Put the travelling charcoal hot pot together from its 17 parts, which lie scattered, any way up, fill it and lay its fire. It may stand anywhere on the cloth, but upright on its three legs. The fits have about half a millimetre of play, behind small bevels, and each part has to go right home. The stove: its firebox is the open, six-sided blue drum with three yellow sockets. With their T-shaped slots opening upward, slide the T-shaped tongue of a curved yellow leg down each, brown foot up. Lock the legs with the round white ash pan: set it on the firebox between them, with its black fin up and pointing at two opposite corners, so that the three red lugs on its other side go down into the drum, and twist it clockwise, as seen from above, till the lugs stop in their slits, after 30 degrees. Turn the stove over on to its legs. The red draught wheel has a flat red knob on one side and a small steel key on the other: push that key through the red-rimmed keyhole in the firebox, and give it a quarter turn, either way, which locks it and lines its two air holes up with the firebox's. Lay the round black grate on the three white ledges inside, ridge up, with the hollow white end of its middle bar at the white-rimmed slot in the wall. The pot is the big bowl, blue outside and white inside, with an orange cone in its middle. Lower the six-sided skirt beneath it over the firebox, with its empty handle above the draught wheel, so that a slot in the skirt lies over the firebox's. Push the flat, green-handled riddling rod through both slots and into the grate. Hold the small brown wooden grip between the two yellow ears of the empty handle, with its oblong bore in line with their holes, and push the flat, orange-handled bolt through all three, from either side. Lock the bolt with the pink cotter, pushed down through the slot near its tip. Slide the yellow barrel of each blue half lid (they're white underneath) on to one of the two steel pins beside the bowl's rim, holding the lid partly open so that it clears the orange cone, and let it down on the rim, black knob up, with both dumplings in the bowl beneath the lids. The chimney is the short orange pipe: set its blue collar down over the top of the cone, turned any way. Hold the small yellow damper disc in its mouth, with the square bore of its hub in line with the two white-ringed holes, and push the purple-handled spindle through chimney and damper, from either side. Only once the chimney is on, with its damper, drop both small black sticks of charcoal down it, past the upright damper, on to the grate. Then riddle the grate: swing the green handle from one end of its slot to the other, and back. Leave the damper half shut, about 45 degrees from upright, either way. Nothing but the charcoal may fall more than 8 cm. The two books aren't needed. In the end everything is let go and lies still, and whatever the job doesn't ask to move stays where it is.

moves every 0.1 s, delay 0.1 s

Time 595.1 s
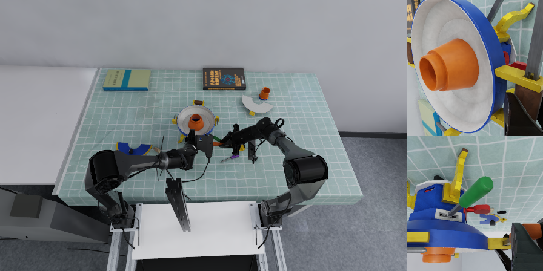C559 R520707364429570507491501400016 L490708369506571570493571430020

R497501500
R498501500
R498501500
hold
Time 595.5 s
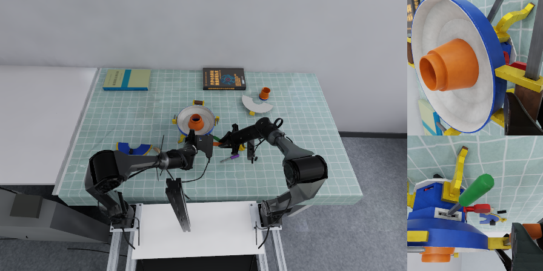C559 R519707364429570508491502400016 L490708369506571570493571430020

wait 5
R500500500
R499500500500500501500
R497500500
R496500500
R495500501
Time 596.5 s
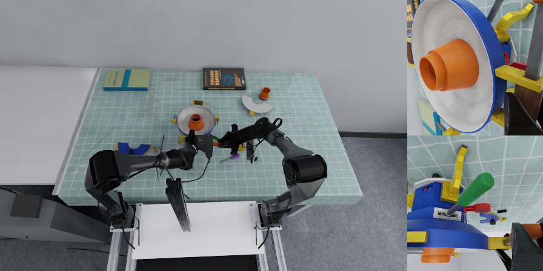C559 R518707364429570507491501400016 L490708369506571570493571430020

R495500501
R494500501
R494499501
R494499500
